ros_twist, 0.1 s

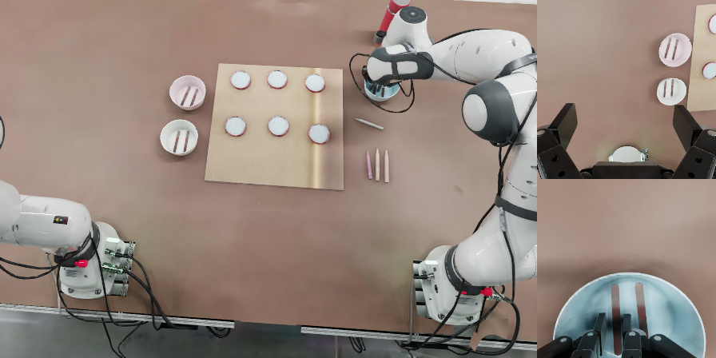R 603 -327 16, 0 0 -100, -20 -98 0, 20. L 539 501 478, -2 -3 -100, -7 -100 3, 88. Camera -150 0 1206, 31 2 -95, 7 -100 1

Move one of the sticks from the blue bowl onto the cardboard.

right_twist: {linear: {x: 0.000, y: 0.000, z: 0.000}, angular: {x: 0.00, y: 0.00, z: 0.00}}
right_gripper: {position: 0.020}
left_twist: {linear: {x: 0.000, y: 0.000, z: 0.000}, angular: {x: 0.00, y: 0.00, z: 0.00}}
left_gripper: {position: 0.088}
